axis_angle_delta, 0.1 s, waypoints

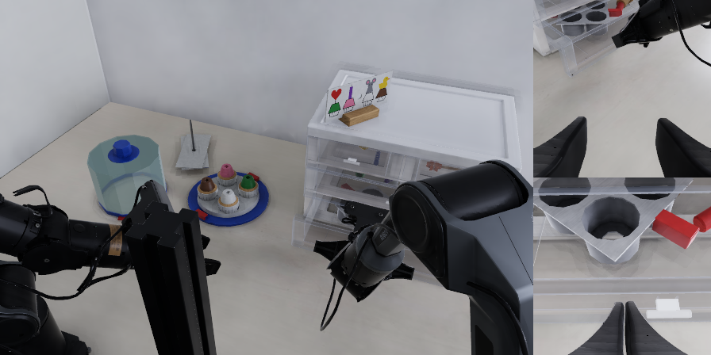R 378 -98 39, 76 2 -65, 1 -100 -2, 0. L 184 115 151, 62 -61 -50, -70 -71 0, 45. Camera -199 -140 657, 72 30 -62, 38 -93 0

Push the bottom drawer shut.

right position: 4.2 0.1 0.5; rotation: -0.25 -0.45 0.86 2.5
left position: 0.0 0.0 0.0; rotation: 0.54 -0.30 0.79 0.3; gripper: 4.6
